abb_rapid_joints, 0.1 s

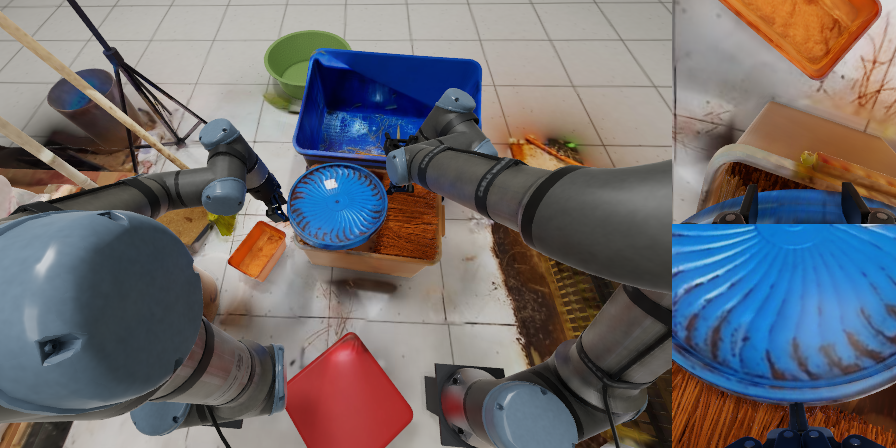R joints -68 -116 -104 -52 113 -83, 544 -120 301, -17 35 -92, 96 26 -8, 0. L joints -79 -98 -125 -51 76 -93, 459 194 306, -2 -26 -97, 97 24 -9, 60. Camera 71 -3 1015, 44 5 -89, 6 -100 -3
T_ROB_R: MoveAbsJ [-68.0,-115.7,-104.5,-52.1,112.6,-83.2], vmax, fine, tool0;
T_ROB_R: g_MoveTo 0.0;
T_ROB_L: MoveAbsJ [-78.7,-98.3,-124.8,-51.1,75.6,-92.8], vmax, fine, tool0;
T_ROB_L: g_MoveTo 60.4;

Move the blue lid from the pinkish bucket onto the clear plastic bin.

T_ROB_R: MoveAbsJ [-68.5,-116.0,-104.3,-52.0,112.8,-83.8], vmax, fine, tool0;
T_ROB_L: MoveAbsJ [-79.4,-99.1,-124.4,-50.5,75.1,-93.3], vmax, fine, tool0;
T_ROB_L: g_MoveTo 59.8;
